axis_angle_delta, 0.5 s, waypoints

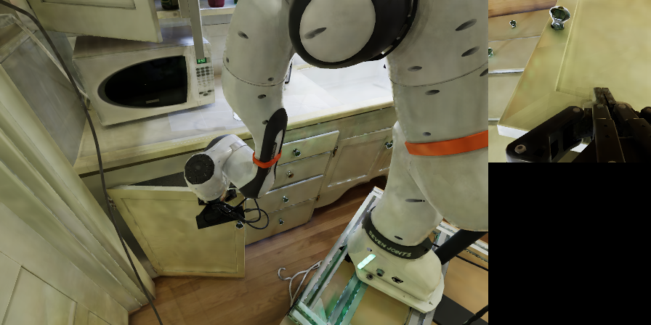R 461 146 -147, 26 -33 -91, 59 80 -12, 0. Camera 53 457 518, 50 -53 -68, -73 -68 0

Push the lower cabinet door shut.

position: 7.5 -6.6 -0.1; rotation: -0.78 -0.03 0.62 11.9; gripper: 0.0
